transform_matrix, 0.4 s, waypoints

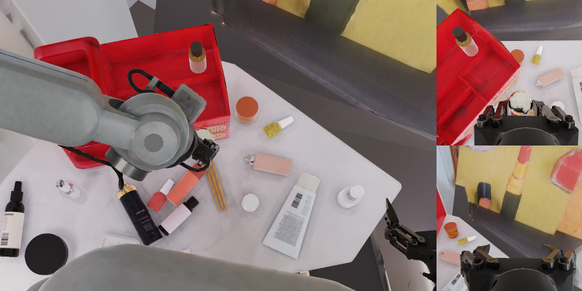R 303 -336 240, 80 20 -56, 26 -97 2, 89. L 346 39 230, 30 -16 -94, -46 -89 0, 41. Camera 108 -32 1107, 26 5 -97, 18 -98 0
right matrix: 0.541 0.257 0.801 0.303 0.160 -0.966 0.202 -0.336 0.826 0.019 -0.563 0.240; gripper: 0.089
left matrix: 0.838 -0.458 0.298 0.346 -0.431 -0.889 -0.156 0.039 0.336 0.002 -0.942 0.230; gripper: 0.041

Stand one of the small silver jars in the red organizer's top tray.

left matrix: 0.918 -0.202 0.341 0.421 -0.190 -0.979 -0.069 0.061 0.347 -0.002 -0.938 0.238; gripper: 0.026
